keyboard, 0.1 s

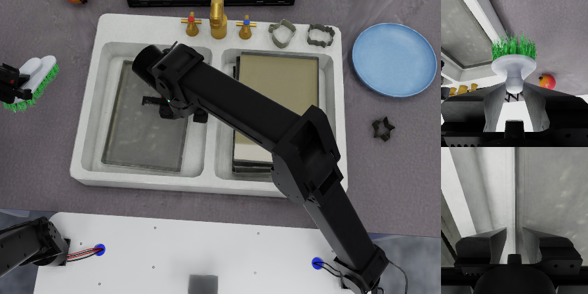R -67 773 329, 1 99 14, -99 0 13, 24. L -354 597 328, 24 83 50, -91 2 41, 23. Camera 816, 1 95 31, 100 -1 0

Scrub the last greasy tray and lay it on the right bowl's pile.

L> x23
